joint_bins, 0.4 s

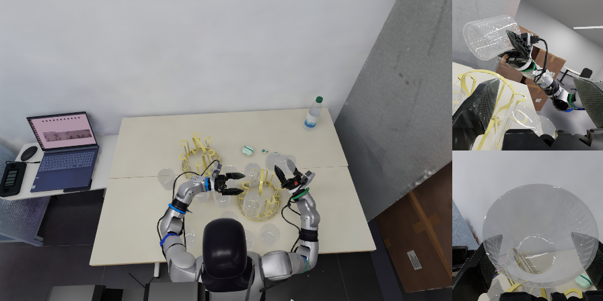R joints -16 -41 -23 -8 79 22 27, 354 -225 277, 80 44 40, 59 -69 -42, 75. L joints -64 32 -28 13 -77 39 -52, 292 -65 262, -13 -98 16, -89 18 41, 81. Camera -129 -6 1128, 55 -1 -83, -6 -100 -3

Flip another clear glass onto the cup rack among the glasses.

141 164 128 87 140 112 125 182 134 97 133 166 120 109 102 255
